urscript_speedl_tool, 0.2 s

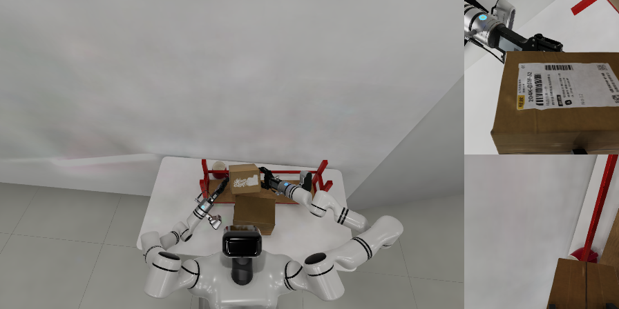R 117 1007 546, -58 50 64, 6 81 -58, 62. L -31 1015 537, 64 -42 64, -8 79 60, 0. Camera 1331, -1 83 55, 100 1 0

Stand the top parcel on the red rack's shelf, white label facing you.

speedl(in_tool([0.004, 0.023, 0.094, -0.45, 0.21, 0.45]), a=5) # right
rq_move(0) # right
speedl(in_tool([-0.034, 0.097, -0.023, -0.37, -0.20, -0.50]), a=5) # left
rq_move(255) # left
